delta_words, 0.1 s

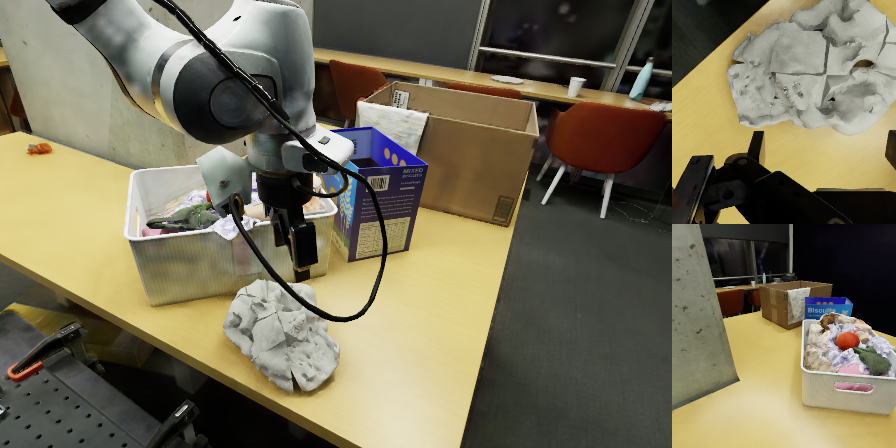R -43 363 486, 7 100 4, -42 -1 91, 88. Camera 542, 4 51 86, 100 -7 0

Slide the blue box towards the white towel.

R right 27 up 44 away 52 tipaway 1 cw 2 tipright 5 open 1
